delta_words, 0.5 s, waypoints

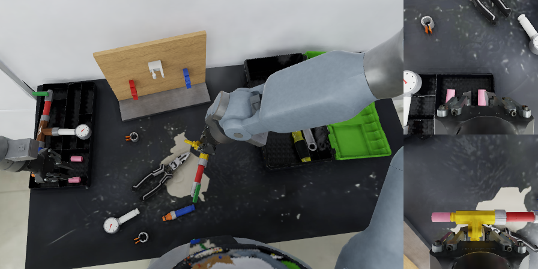R -5 841 269, -30 95 8, -26 -1 -96, 24. L -386 886 199, 31 95 1, 4 -1 -100, 25. Camera 940, 0 94 34, 100 0 0

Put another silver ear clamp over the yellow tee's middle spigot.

R right 0 tipaway 0 close 24 L right 162 up 18 away 119 tipnear 3 ccw 9 tipleft 26 open 1
